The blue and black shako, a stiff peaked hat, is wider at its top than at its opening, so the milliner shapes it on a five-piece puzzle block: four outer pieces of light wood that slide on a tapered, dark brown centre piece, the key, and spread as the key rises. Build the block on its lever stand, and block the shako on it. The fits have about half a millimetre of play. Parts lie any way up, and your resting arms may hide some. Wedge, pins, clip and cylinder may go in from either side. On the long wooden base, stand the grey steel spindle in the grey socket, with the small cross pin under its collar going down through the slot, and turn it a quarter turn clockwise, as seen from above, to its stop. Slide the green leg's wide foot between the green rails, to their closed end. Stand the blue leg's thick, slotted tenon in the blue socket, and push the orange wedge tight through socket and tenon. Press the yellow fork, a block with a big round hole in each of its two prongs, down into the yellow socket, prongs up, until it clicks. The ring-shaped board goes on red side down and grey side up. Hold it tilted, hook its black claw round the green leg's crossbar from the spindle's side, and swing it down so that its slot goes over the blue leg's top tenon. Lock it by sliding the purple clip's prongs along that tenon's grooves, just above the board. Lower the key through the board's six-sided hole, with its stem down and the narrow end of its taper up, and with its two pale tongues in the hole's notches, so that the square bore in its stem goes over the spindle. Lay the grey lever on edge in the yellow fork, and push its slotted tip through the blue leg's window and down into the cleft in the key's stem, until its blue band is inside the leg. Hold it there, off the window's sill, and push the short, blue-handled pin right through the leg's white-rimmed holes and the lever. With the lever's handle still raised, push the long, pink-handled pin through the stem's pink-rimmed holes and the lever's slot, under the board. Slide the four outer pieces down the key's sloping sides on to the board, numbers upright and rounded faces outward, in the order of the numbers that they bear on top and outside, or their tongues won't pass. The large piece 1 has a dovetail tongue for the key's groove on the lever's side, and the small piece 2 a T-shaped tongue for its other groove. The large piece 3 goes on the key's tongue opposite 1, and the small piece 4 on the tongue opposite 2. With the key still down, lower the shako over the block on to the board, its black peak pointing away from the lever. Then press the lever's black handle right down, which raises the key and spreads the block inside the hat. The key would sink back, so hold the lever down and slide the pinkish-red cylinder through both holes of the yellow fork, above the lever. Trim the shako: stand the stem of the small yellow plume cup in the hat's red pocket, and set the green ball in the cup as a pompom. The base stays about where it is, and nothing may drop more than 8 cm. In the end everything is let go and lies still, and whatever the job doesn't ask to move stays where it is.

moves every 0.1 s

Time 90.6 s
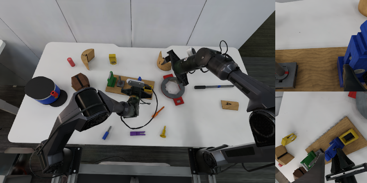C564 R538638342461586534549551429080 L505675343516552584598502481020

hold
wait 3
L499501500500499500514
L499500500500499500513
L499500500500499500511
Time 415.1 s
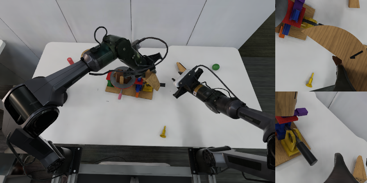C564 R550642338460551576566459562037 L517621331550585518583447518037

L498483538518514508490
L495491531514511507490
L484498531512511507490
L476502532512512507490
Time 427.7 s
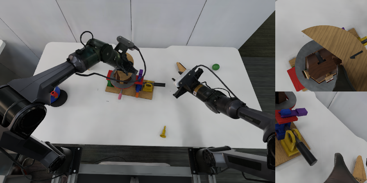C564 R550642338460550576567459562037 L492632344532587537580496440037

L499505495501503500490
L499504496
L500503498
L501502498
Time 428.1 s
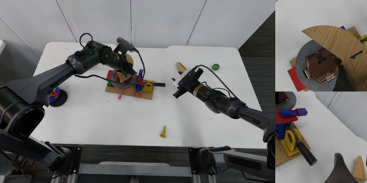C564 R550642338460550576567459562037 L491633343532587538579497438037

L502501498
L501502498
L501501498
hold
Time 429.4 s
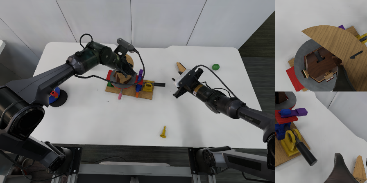C564 R550642338460550576567459562037 L491634342533587537578496438037

L501503500
L501503500
L501504501
L501504501
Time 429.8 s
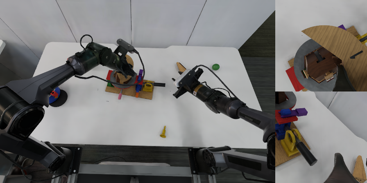C564 R550642338460550576567459562037 L491634342533587537578497438037

L501505500
L502506500
L502507500
L502506500
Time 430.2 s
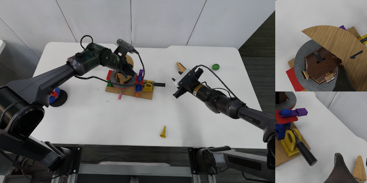C564 R550642338460550576567459562037 L491634343533586538579497438037

L501506499
L501506499
L501506499
L501506499
L501506499
L501505499
L501505499
L501505499
L501505499
L501504499
L501504498
L500504498
L500504499
L500504499
L500504499
L500503499
L500503499
L500503499
L500503499
L500503499
L500503499
L500502499
L500502499
L500502499
L500502499
R493496505502496500500 L500502499
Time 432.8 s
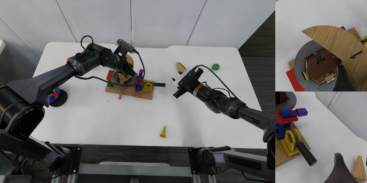C564 R550642338460550577567459562037 L492634343534586538579497438037

R487492510505492499500 L500503499
R477486517509487498500 L500502499
R469483520511483498500 L500502499
R475487515509486499500 L500503499
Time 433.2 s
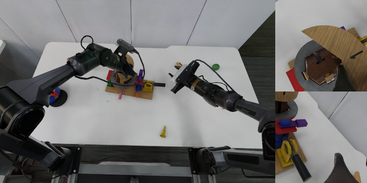C564 R544638344451544575559452566037 L492634343534586538579497438037

R472488513509484499500 L500502499
R467488513510482498500 L500502499
R463489514512479497500 L500502499
R461492511513477496500 L500502499
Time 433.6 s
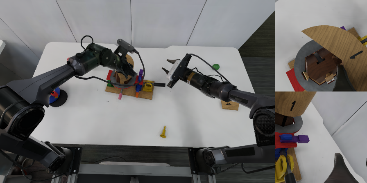C564 R535634350438537570545444569037 L492634343534586538579497438037

R463498508513476495500 L500502499
R465502506513476495500 L500502499
R467507503513477494500 L500502499
R469510501512478494500 L500502499
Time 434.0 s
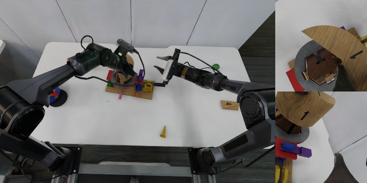C564 R524635353424531557524432569037 L492634343534586538579497438037

R478509498509484496500 L500503498
R482509497508486497500 L500502499
R484510496507487497500 L500502499
R484510497507488497500 L500502499
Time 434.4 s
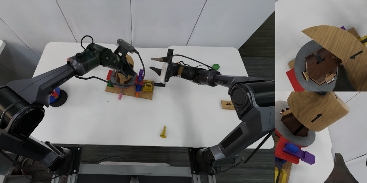C564 R519638354418529548511425565037 L492634343534586538579497438037

R488507496504491498500 L500502499
R490506496503492499500 L500502499
R491506496503493499500 L500502499
R491507496503493499500 L500502499
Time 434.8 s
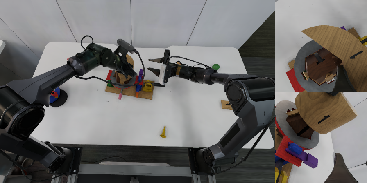C564 R517640354415529543505422563037 L492634343534586538579497438037

R491508496503493499500 L500502499
R492506496502494499500 L500502499
R492504495503494499500 L500503499
R492502495503494499500 L500502498
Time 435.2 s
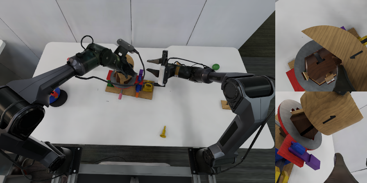C564 R515642353413529540502420560037 L492634343534586538579497438037

R493501495502495500500 L500502499
R495501496501496500500 L500502499
R496501496 L500502498
R496501496 L500502499
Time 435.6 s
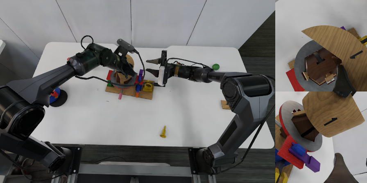C564 R514642353412528538500419559037 L492634343534586538579497438037

R497501496 L500502498
R497501497 L499502499
R498501498 L500502499
L500502498
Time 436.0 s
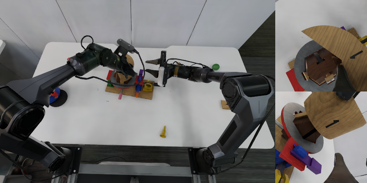C564 R514642352411528537499419559037 L492634343534586538579497438037

L499502499
L500502499
L500502499
L500502499
L499502499
L499498500499499500490
L498493502498498500490
L498491503498498500490
L497489503498497499490
L497487503500497499490
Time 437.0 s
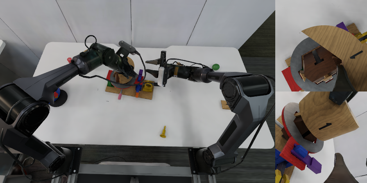C564 R514642352411528537499419559037 L492638342532589534579495438037

L497479504503497497490
L496479504504498497490
L497479504504498498490
L497479504504498498490
L497479504504498497490
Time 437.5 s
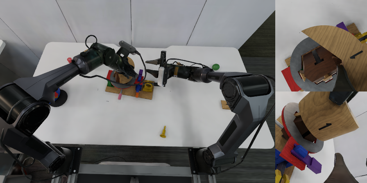C564 R514642352411528537499419559037 L492638342531589534579495439037

L496479504504498497490
L496480504503498497490
L497481504503498498490
L498483503503499498490
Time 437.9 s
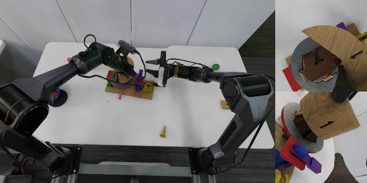C564 R514642352411528537499419559037 L492636342532589534579495439037

L500486503503499498490
L500489503503500498490
L501492503
L501492503
L501492503
L501493503
L501493503
L501494503
L501494503
L501495502
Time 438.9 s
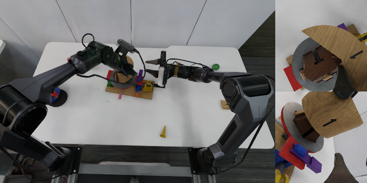C564 R514642352411528537499419559037 L491635342532588534580495440037

L501495502
L501495502
L501495502
L501495502
L501496502
L501496502
L501496502
L501496502
L501496502
L501496502
L501497502
L501497502
L501497502
L501497502
L501497502
L501497501
L501497501
L501498501
L501498501
L501498501
L501498501
L501498501
L501498501
L501498501
L501500501
L501501502
L502502502501499500490
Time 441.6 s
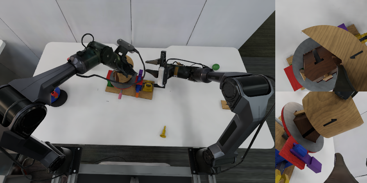C564 R514642352411528537499419559037 L491634343532587536580495440037

L502503502
L502512500
L498544490490499506490
L494567482483500511490
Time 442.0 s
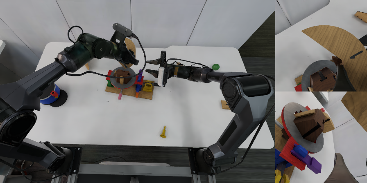C564 R514642352411528537499419559037 L494617349541575552581497441037

L493571480481500512490
L493570480481501512490
L493570480481501512490
L493570480481501512490
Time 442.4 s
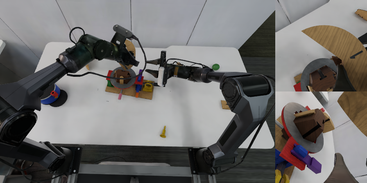C564 R514642352411528537499419559037 L494620348539578549581497441037

L493564482483501511490
L495548486487501508490
L497528492492500505490
L499511498497500502490
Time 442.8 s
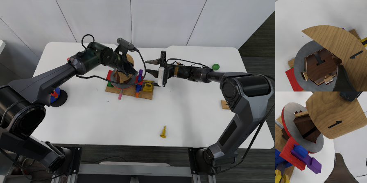C564 R514642352411528537499419559037 L492634343533586538581496441037

L500503500
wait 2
L499501499
L498503498500501499490
L498503498
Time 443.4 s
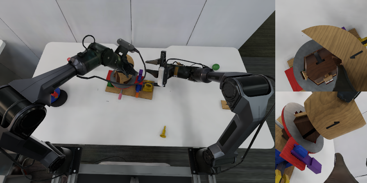C564 R514642352411528537499419559037 L492635343533586538581496441037

L497503498500502500490
L497502498
L497503498
L498503498499501500490
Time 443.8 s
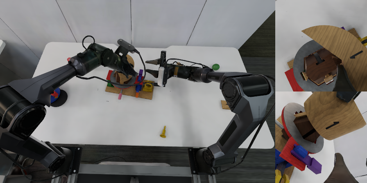C564 R514642352411528537499419559037 L492635343533586538580496440037

L498503497
L498503497
L497503498
L497503498
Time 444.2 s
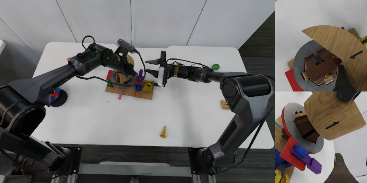C564 R514642352411528537499419559037 L492635343533586538579496439037

L497503498
L498503498
L498503498
L499503498
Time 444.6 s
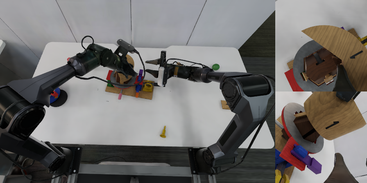C564 R514642352411528537499419559037 L492635343534586538579496439037

L499503498
L499502498
L499502498
L499502498
L499502499
L499502499
L499502499
L499502499
L499502499
L500502499
L500502499
L499502499
hold
L499503498499501500490
L499506497498501501490
L499506497
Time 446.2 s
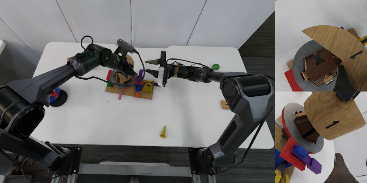C564 R514642352411528537499419559037 L492635343534586538579496439037

L500505498
L500506498
L501506498
L501509498
L501513498
L502516498
L502520497497501502490
L502523497497501502490
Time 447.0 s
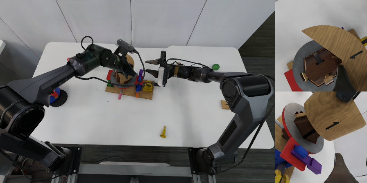C564 R514642352411528537499419559037 L492635343535585539579496439037

L503526496497501502490
L503526496497500502490
L503528496497501502490
L504531496496501502490
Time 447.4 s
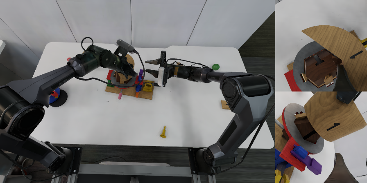C564 R514642352411528537499419559037 L492635344536584540579496439037

L503532495495501503490
L503534494495501503490
L504537494495501503490
L503537493495501504490
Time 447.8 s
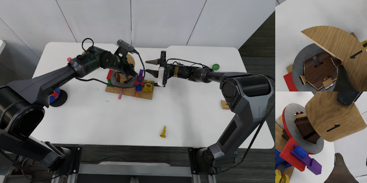C564 R514642352411528537499419559037 L493635344537583542579496439036

L502536493494501504490
L500536493493501505490
L499535493493501505490
L498535493493500505490
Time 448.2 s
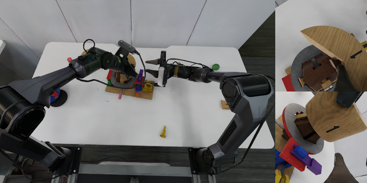C564 R514642352411528537499419559037 L494636344538583542578496438036

L497535493493500505490
L498535493493500505490
L498535493493500505490
L498535493493500505490
L498535493493500505490
L498535493493500505490
L498535493493500505490
L497535493493500505490
L498535493493500505490
L497535493493500505490
L497535493493500505490
L500500500500500500490
hold
L500504499
L500504500
L500504500
L498503501497500499490
L496502503495500497490
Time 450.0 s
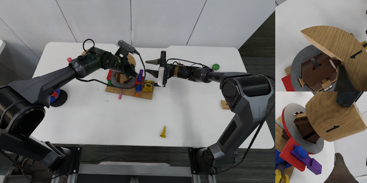C564 R514642352411528537499419559037 L494635344538583541578494438036

L496500503494500496490
L496498505493500495490
L497498505495501496490
L497499504497501497490
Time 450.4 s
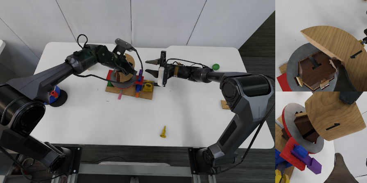C564 R514642352411528537499419559037 L493635344543583535578486439036

L498501503
L498502501
L499503501
L500505501
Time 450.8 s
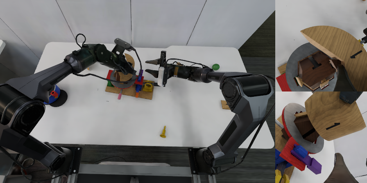C564 R514642352411528537499419559037 L493635344544583534577484438036

L500505501500499501490
L500506501
L500507501
L499508502500498501490
L499508502
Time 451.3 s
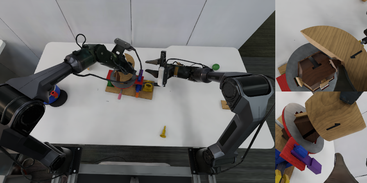C564 R514642352411528537499419559037 L493635344544583535578484439036

L499509501
L499510501
L499511500
L499512500
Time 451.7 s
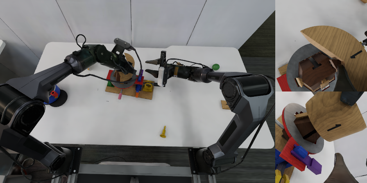C564 R514642352411528537499419559037 L493635345544582536578484440036

L499512499499502502490
L498512499
L498512499
L499512499
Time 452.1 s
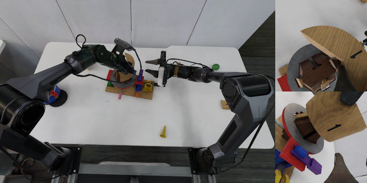C564 R514642352411528537499419559037 L493635345544582536577485439036

L499512499
L499512499
L499512499
L499511499
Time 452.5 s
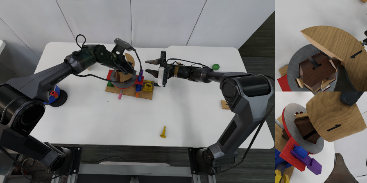C564 R514642352411528537499419559037 L493635345544582536577485438036

L499511499
L499511499
L499511499
L499511499
L499511499
L499511499
L499511499
L499511499
L498506500
L498502500
L498500500
L499497501
L498499500
L498500499
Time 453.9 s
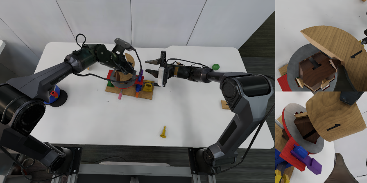C564 R514642352411528537499419559037 L493635345544583535577485438036

L498501500
L499503499
L499503499
L499504498
L498505499
L498505499
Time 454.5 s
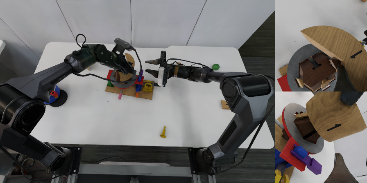C564 R514642352411528537499419559037 L493635345544583535577485438036

L498505499500501501490
L498505499500502501490
L499505497499501501490
L500505496499499501490
